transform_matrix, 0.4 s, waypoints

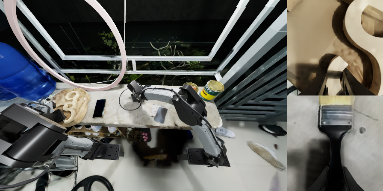R 388 123 14, 51 24 -83, 44 -90 1, 19. L 166 587 75, 38 24 -89, 59 -80 3, 23. Camera -25 34 619, 57 5 -82, 5 -100 -3
right matrix: 0.744 0.437 0.505 0.388 0.366 -0.899 0.238 0.123 0.559 0.008 -0.829 0.014; gripper: 0.019
left matrix: 0.711 0.594 0.376 0.166 0.543 -0.804 0.244 0.587 0.447 0.031 -0.894 0.075; gripper: 0.023

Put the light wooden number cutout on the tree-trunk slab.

right matrix: 0.740 0.431 0.517 0.391 0.358 -0.902 0.240 0.125 0.570 0.008 -0.822 0.017; gripper: 0.000
left matrix: 0.695 0.583 0.422 0.175 0.512 -0.813 0.280 0.602 0.505 0.021 -0.863 0.075; gripper: 0.000
